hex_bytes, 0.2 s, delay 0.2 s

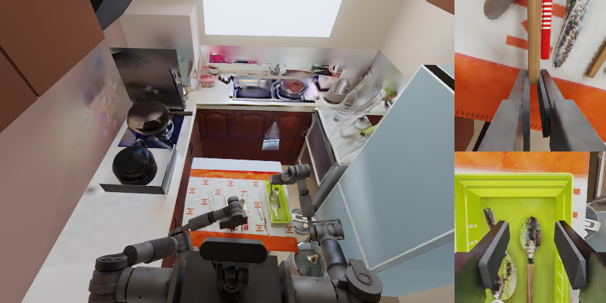R 337 1182 758, -1 94 34, 100 0 2, 34. L 31 1222 473, 1 100 -7, 98 1 22, 5. Camera 1261, 0 75 66, 100 0 0

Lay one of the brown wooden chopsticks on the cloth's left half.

80080080080080080096B7FA7FF802800800800FFF
